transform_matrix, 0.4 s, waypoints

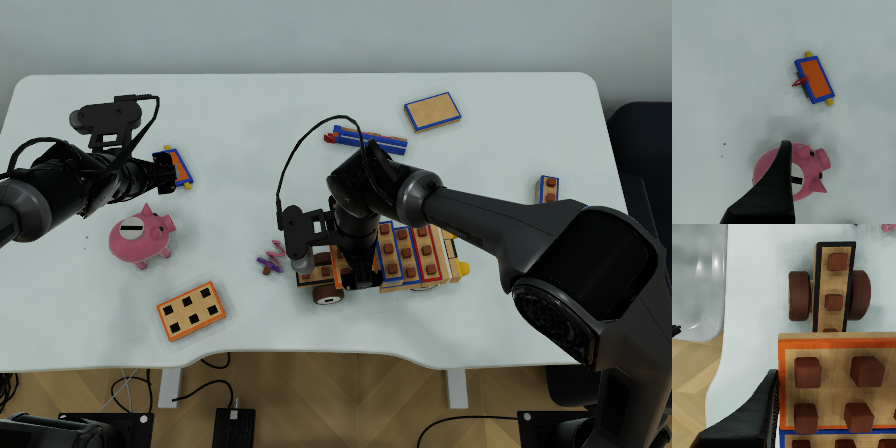R 270 -26 127, 0 -1 -100, 99 15 -1, 95. L 365 290 192, 52 10 -85, 15 -99 -2, 78. Camera -3 6 854, 40 -1 -92, 0 -100 1
right matrix: -0.151 0.988 -0.004 0.270 0.988 0.151 -0.009 -0.026 -0.008 -0.005 -1.000 0.127; gripper: 0.095
left matrix: 0.838 0.151 0.524 0.365 0.116 -0.988 0.100 0.290 0.533 -0.023 -0.846 0.192; gripper: 0.078

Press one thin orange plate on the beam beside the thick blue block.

right matrix: -0.156 0.988 -0.004 0.270 0.988 0.156 -0.010 -0.030 -0.009 -0.005 -1.000 0.107; gripper: 0.054
left matrix: 0.838 0.152 0.525 0.365 0.116 -0.988 0.101 0.290 0.534 -0.024 -0.845 0.192
